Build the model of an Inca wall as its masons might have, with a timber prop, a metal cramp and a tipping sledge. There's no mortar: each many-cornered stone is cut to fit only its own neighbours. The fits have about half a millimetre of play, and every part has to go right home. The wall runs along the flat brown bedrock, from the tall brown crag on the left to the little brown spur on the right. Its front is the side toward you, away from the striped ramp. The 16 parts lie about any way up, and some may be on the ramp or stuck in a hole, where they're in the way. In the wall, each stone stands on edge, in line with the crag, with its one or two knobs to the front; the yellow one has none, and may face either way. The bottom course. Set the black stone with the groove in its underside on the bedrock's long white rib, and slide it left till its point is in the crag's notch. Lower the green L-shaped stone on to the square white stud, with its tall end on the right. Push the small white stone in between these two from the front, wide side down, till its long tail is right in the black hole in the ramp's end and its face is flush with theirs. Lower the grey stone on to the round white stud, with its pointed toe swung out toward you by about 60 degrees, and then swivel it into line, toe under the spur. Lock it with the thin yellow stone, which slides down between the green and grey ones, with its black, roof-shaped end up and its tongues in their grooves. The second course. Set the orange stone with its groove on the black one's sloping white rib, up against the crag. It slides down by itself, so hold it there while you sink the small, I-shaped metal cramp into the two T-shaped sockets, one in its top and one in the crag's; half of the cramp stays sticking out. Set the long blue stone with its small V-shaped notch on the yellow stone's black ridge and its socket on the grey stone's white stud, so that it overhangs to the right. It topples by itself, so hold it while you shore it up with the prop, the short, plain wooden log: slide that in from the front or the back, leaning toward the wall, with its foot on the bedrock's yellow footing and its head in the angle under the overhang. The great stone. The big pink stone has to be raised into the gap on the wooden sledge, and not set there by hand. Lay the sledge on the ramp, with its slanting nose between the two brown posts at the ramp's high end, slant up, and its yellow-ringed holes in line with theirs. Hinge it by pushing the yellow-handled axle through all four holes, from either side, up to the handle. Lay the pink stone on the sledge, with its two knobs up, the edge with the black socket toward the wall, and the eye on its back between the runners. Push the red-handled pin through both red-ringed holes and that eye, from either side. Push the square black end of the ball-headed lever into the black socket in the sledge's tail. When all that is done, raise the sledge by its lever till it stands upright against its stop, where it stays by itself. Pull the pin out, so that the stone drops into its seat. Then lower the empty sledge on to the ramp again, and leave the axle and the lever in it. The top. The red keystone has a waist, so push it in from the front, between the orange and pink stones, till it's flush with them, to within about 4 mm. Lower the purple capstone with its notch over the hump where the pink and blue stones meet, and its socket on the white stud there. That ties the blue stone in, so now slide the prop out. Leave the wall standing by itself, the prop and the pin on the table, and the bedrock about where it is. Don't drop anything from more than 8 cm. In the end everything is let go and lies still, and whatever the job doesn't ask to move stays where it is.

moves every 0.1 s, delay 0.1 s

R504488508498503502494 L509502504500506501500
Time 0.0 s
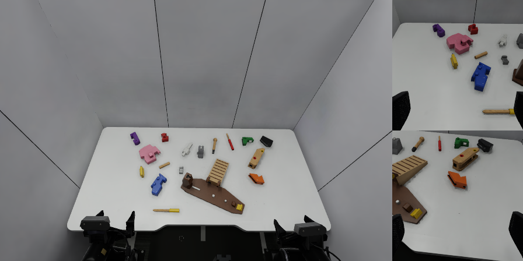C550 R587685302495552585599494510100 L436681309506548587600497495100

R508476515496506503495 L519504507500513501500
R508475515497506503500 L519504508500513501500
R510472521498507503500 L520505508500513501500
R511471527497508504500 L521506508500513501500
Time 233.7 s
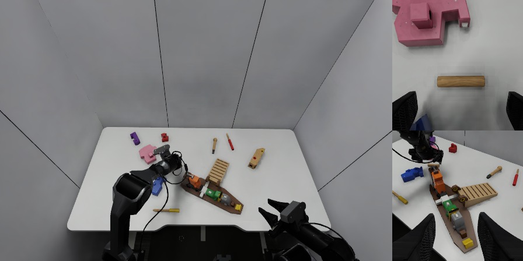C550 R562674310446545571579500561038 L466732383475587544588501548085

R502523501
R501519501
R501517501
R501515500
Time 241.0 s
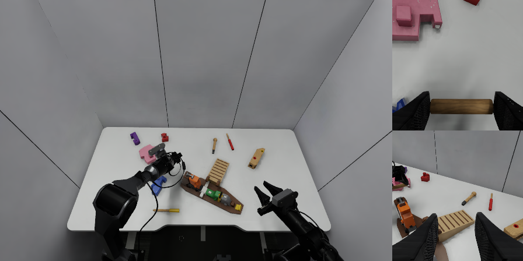C550 R563674330457525586589496546033 L473720381501583556586470542059

R486478514508497503500 L521482482506503483490
R478484514506493502500 L520486484505502484490
R469487516505490503500 L520486483505503485490
R467487517505489503500 L520487483504503485490
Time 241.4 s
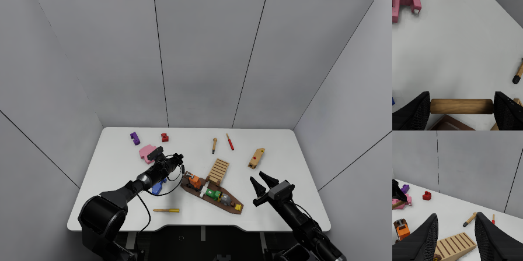C550 R557667337453513587588494548033 L480711374520575562578449537059

R462488514504485505500 L518489482503502485490
R458490511502483505500 L515492481502501485490
R459493509501483505500 L513494481502501487490
R459499508499483504500 L516491487503502486490
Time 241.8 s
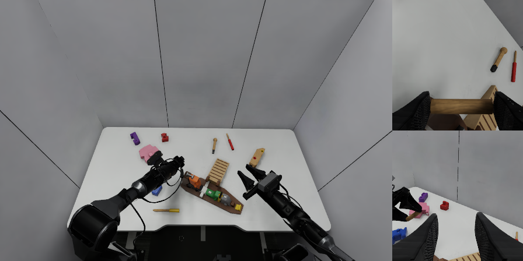C550 R545665342440509579579496561033 L485706369532569565569437534059

R458504508497483504500 L520488491505503485490
R463506507496485504500 L520487494505503486490
R464511507494485503500 L516490493504503488490
R463515507492484503500 L512493492503502490490
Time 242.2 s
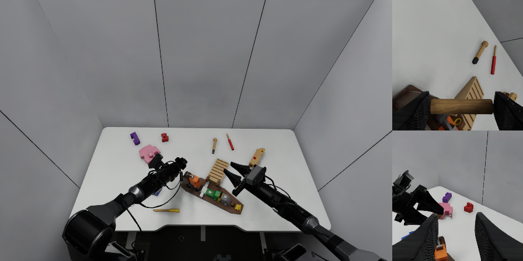C550 R532668345427510567568502574033 L489703366542561567561426530059

R465516507492485503500 L510496491502501491490
R468521508491487502500 L511494490502501488490
R471525509490488501500 L513492488503501486490
R471527510490488501500 L515490488503501484490
